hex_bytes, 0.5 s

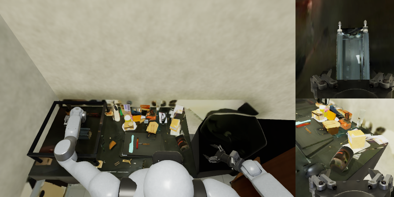R 420 1064 417, -49 61 62, 70 -16 70, 89. L -585 1218 622, -26 97 -1, 1 1 100, 89. Camera 1276, 0 77 64, 100 0 0

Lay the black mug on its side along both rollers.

8008008008008008000015F394D2C15A98B1A4000C
